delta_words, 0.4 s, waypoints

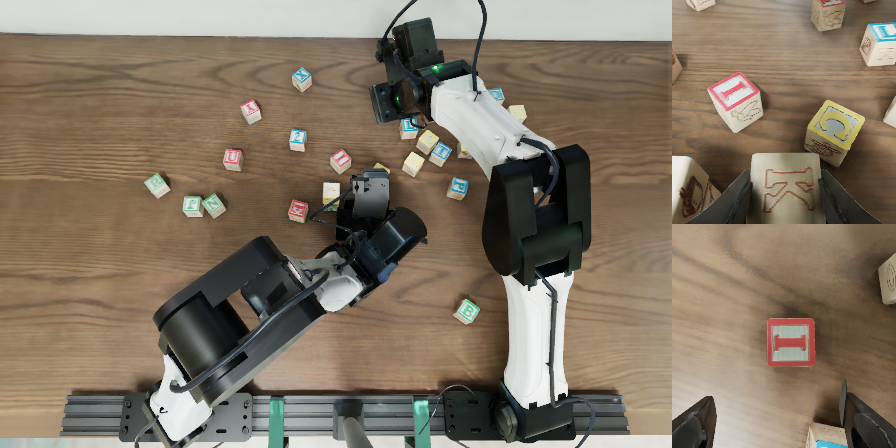R 118 719 496, -16 87 47, 95 0 31, 59. L 64 732 311, -1 48 88, 100 0 1, 30. Camera 787, 2 95 32, 100 -2 0

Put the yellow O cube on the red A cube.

R right 0 tipaway 0 open 1 L right 1 up 1 away 1 tipaway 0 close 12
